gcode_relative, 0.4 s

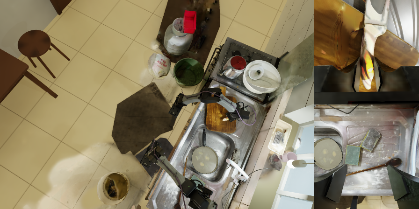R 420 -329 277, 66 0 -75, 0 -100 0, 86. L 417 337 46, 19 27 -94, 78 -62 -2, 27. Camera 111 -330 1638, -16 28 -95, 87 49 0

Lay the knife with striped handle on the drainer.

T1 G91 G1 X0.0 Y0.0 Z0.0 A0.0 B0.0 C0.0 S86.9
T2 G91 G1 X-17.7 Y-48.4 Z16.6 A1.3 B-1.7 C-11.0 S0.0
